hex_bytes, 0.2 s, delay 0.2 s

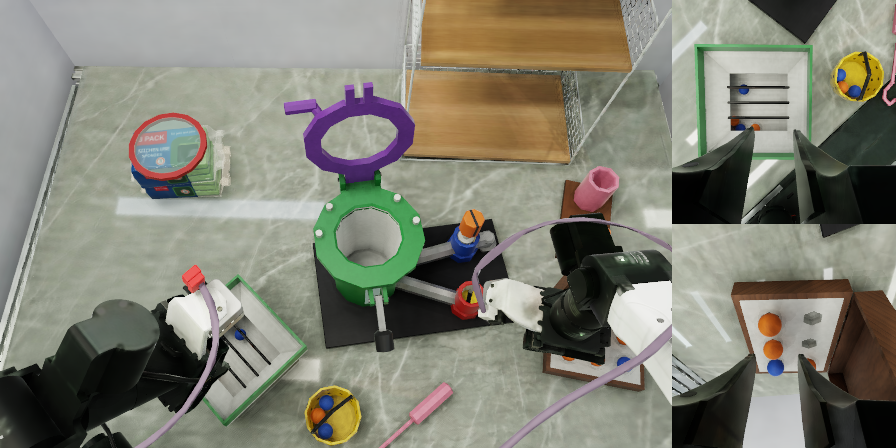R 316 797 193, 1 100 2, 22 -2 98, 34. L -166 665 146, 51 70 49, 69 -1 -72, 31. Camera 869, -3 90 43, 100 3 0

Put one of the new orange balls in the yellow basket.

7F87FA80680F7FA80598D80980480D7FD80C7F4A47
